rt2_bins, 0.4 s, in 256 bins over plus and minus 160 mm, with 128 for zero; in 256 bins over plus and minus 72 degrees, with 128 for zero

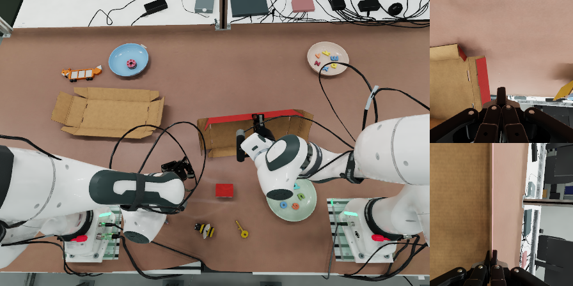R 358 -113 166, 87 7 -48, 48 5 88, 4. L 209 159 106, 75 -23 -62, 23 97 -7, 0. Camera -12 26 938, 33 2 -94, -1 -100 -2

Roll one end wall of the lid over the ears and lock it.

0 110 126 131 129 116 128 254 127 126 128 128 127 127 255
